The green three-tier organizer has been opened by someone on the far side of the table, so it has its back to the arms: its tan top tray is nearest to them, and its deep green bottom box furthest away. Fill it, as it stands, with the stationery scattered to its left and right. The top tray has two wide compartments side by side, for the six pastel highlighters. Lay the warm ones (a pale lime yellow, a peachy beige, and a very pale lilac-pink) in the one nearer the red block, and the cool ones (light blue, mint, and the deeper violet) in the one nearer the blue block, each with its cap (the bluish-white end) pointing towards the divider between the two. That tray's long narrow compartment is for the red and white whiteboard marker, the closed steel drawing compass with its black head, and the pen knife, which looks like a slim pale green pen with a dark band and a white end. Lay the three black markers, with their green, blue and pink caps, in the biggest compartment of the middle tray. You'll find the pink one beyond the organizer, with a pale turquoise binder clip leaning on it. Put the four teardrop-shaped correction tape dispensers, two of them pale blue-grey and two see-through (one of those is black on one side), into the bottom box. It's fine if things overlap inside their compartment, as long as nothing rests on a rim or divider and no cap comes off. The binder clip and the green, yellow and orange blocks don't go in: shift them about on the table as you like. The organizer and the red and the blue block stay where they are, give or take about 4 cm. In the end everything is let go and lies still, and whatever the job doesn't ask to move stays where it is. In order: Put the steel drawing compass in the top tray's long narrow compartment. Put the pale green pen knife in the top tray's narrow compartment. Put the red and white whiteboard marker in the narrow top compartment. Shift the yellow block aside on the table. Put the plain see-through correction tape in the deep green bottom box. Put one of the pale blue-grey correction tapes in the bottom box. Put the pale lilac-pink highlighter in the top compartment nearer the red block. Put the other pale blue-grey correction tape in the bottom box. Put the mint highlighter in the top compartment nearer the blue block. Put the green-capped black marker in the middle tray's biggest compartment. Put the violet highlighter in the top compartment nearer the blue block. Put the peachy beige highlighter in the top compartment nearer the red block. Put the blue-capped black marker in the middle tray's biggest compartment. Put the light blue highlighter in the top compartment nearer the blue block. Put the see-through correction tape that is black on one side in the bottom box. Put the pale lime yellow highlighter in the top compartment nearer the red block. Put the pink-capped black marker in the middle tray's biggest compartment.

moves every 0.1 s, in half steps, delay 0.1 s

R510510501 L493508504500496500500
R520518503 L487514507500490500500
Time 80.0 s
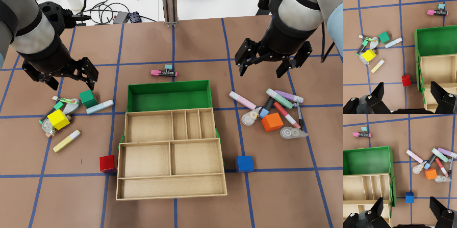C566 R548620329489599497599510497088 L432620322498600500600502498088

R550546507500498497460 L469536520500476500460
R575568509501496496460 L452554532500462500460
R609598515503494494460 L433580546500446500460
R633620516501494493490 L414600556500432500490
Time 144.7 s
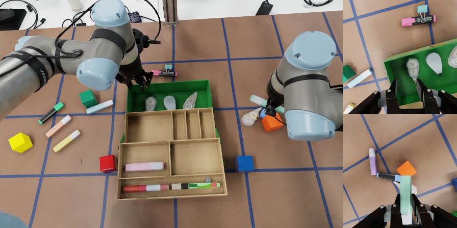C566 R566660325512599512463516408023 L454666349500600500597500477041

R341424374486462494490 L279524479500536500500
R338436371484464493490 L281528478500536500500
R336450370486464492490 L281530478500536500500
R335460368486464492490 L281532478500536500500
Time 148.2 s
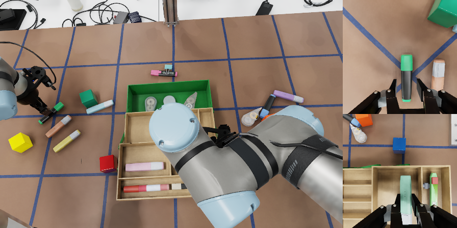C566 R511658282518598502504501400023 L367693342500600500574500433041

R501516499 L501528499
R501510499 L501518499
R501506499499502501514 L500510500500500500460
R500506497499502501507 L500506500500500500460
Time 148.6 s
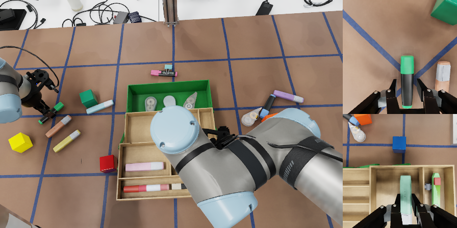C566 R511660282518598502504501400023 L367696341500600500574500433041

R500504497499500501507 L500504500500500500460
R499504499500500500507
R500502500500500500505 L500502500500500500466
L500500500500500500475
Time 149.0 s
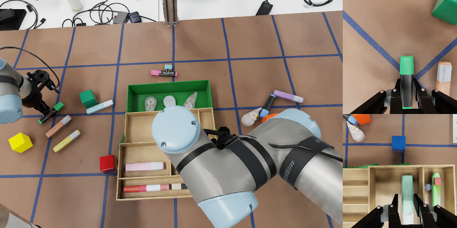C566 R511661282517599501504501400030 L367697342500600500574500433025

L501500499500500500475
L501500499499500499475
hold
hold
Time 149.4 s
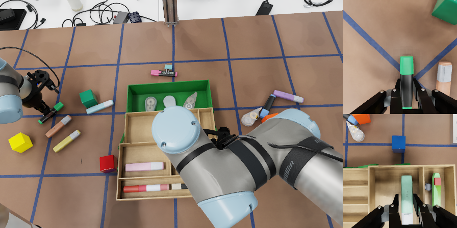C566 R511661282517598501504501400030 L367697342500600500574500433025

R500486500 L501486499
R500472500 L500474500
R507442504 L520448497500496500490
R511412511 L537424494503492500490
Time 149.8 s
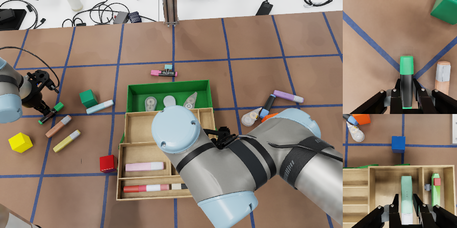C566 R512660282518598501504500400030 L368696341500600499574499433025

R551412542500506503500 L582410485503484500490
R590418571500512506500 L621404476503476500490
R628438598499516507500 L657404466500470500490
R652456616500520508500 L678402462500464500490
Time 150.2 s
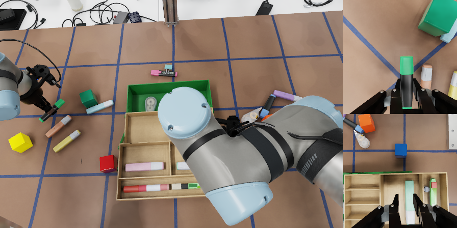C566 R518649288516599501501500400030 L378686339500600500579500438025

R667478627500522508509 L689402459500462500490
R675494633502522510509 L693404457500460500490
R677514634502522510509 L695404456500460500490
R677530634502522510509 L696404454500460500490
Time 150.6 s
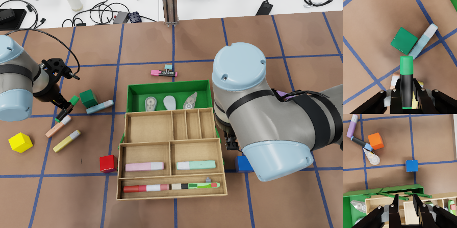C566 R536647301513599499493500400034 L398676335500600499586499450025

R675548633502522510500 L698406453500460500490
R672562633502522510500 L698406456500460500490
R669574630503522508500 L700412456500460500490
R669580630503522508500 L703420453501460501490
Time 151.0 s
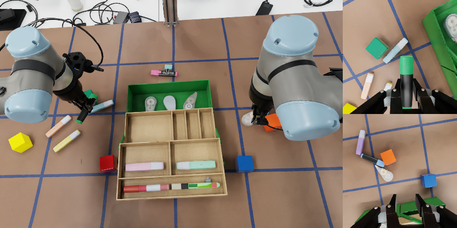C566 R559653319509600498483500401039 L425664329500600499594499467025

R668586629503522508500 L706436453501460501490
R668588629503522508500 L710448451501460501490
R669588627504522510500 L713466451500458500490
R668588626504522510500 L713482451501458499490
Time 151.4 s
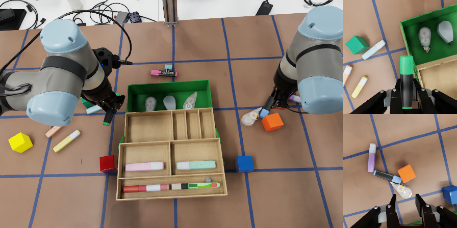C566 R579664334505600499474500403039 L449657324500600499599500483025

R658584619503522508500 L702498454500462500490
R647578610503520508500 L688510457500464500490
R617562589501516507500 L650514465500472500490
R591548570503512506500 L616514474500478500490
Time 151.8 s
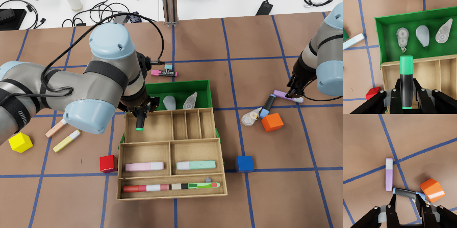C566 R597674348502600500466500406039 L473657319500600499600500499025

R560532545501508504500 L575510484501486499490
R537518528 L545504491501492499490
R520510517 L524500496
R510504510 L513498498
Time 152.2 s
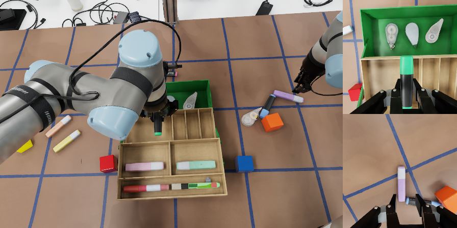C566 R604677353500600500463500407039 L481659317500600500600500504025

R506500506 L506498500
R503500503 L503496500
hold
hold
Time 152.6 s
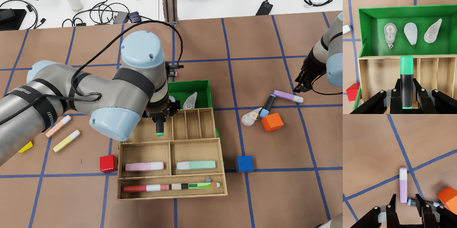C566 R605678354500600500462500407039 L482658317501600500600499505025

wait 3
R500510500 L500508494
R500520500 L500518489
R500548500 L501536479
R500574500 L503550472
R500586500 L503558472
R499590499 L501560473
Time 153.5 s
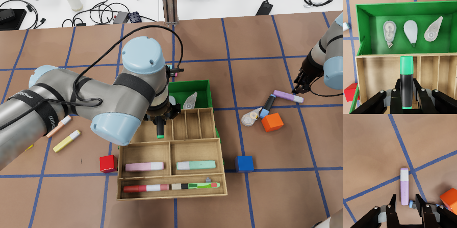C566 R605682354500600500462500407039 L482661315501600500600499505025

R499580499 L501560479
R500568497 L500560483
R500554497 L500556486
R499544496 L500550489
